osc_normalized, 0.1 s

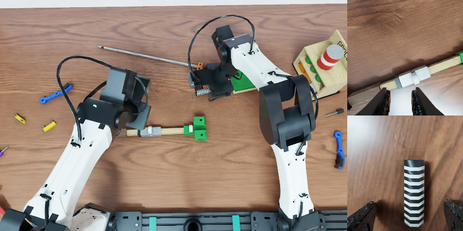R 421 -54 14, -9 33 -94, 97 25 -1, 62. L 299 158 155, 37 -14 -92, -33 -94 1, 18. Camera 22 31 905, 33 3 -94, 0 -100 -4

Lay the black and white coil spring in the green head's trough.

[-0.002, 0.005, 0.000, 0.000, 0.000, 0.000, -0.31, 0.000, 0.000, 0.000, 0.000, 0.000, 0.000, 0.62]
